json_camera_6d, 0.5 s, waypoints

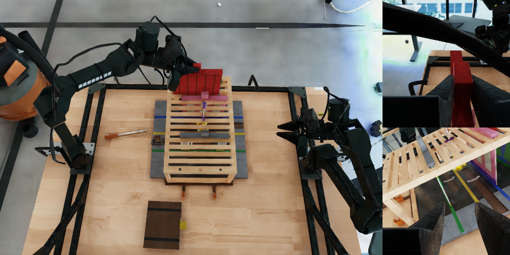R 310 11 909, -91 -2 42, 32 -69 65, 30. L 15 -200 872, 95 13 28, 0 91 -42, 14. Camera 1047, 0 -41 -91
{"right": {"position": [0.310, 0.011, 0.909], "rotation": [-0.275, -0.720, -0.637, 0.315, -0.693, 0.648], "gripper": 0.030}, "left": {"position": [0.015, -0.200, 0.872], "rotation": [0.310, -0.396, -0.864, -0.004, 0.909, -0.417], "gripper": 0.014}}

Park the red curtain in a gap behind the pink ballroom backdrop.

{"right": {"position": [0.310, 0.011, 0.909], "rotation": [-0.276, -0.721, -0.636, 0.315, -0.693, 0.648], "gripper": 0.030}, "left": {"position": [0.015, -0.166, 0.944], "rotation": [0.315, -0.396, -0.863, -0.007, 0.908, -0.419], "gripper": 0.000}}
